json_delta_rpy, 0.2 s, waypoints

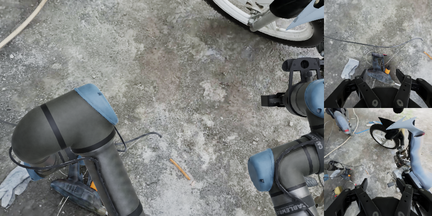R 370 -282 802, 47 -1 -88, 1 -100 2, 87. L 514 326 231, 10 3 -99, -12 -99 -4, 88. Camera -230 60 1984, 45 -2 -90, -4 -100 0

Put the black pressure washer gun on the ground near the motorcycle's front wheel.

{"left": {"position": {"x": -38.1, "y": -27.2, "z": -76.1}, "rotation": {"roll": 1.4, "pitch": 3.0, "yaw": -0.9}}}
